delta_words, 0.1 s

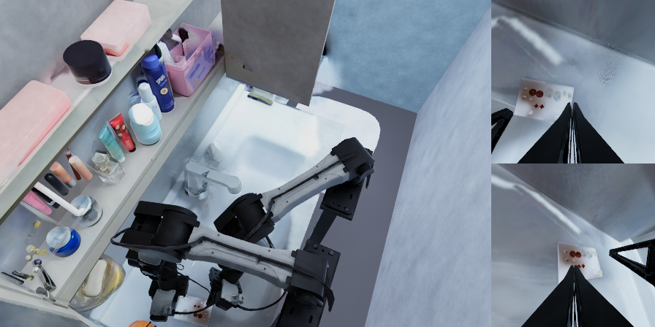R -105 1095 164, -57 51 -65, -79 -54 28, 2. L -214 1078 154, 1 87 -49, -100 3 2, 5. Camera 1133, 0 86 51, 100 0 0

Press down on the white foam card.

R right 0 tipaway 0 close 1 L right 27 up 2 near 8 tipnear 3 tipright 5 close 4
